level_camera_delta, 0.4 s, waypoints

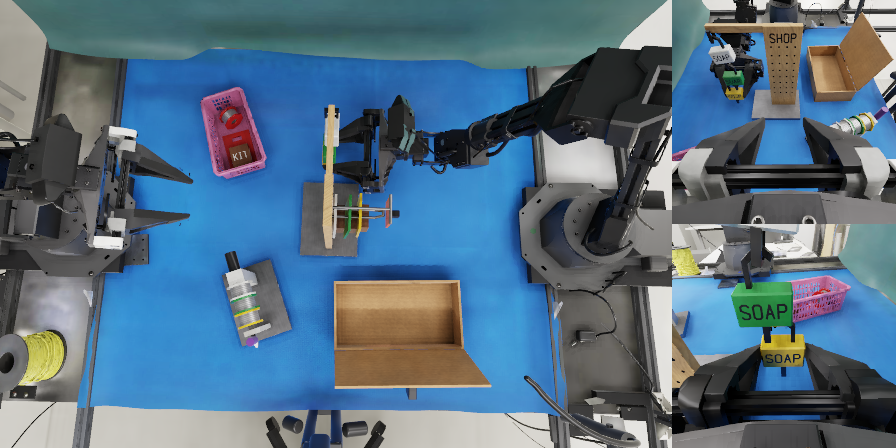R -4 702 268, -99 15 3, 3 3 100, 43. L -208 521 137, 90 44 -3, -3 0 -100, 42. Camera 771, 1 98 19, 100 -1 0

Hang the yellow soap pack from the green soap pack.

R502510502504501498489 L500500500500500500499
